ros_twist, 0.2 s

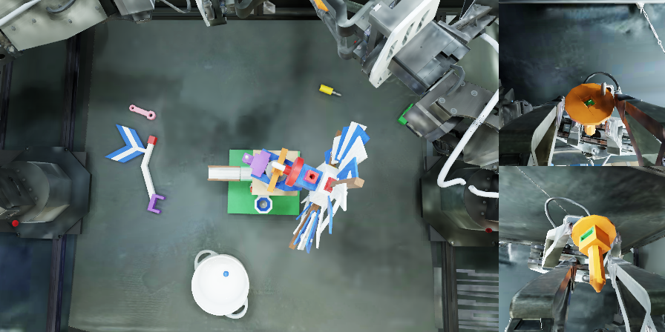R 210 -64 402, 75 65 -13, 8 -28 -96, 27. L 251 -38 396, 19 -98 5, 2 6 100, 47. Camera 2 -4 694, 9 2 -100, 1 -100 -2

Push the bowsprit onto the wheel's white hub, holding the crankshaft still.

right_twist: {linear: {x: 0.003, y: 0.005, z: 0.002}, angular: {x: 0.00, y: 0.00, z: 0.00}}
right_gripper: {position: 0.027}
left_twist: {linear: {x: 0.000, y: 0.000, z: 0.000}, angular: {x: 0.00, y: 0.00, z: 0.00}}
left_gripper: {position: 0.003}
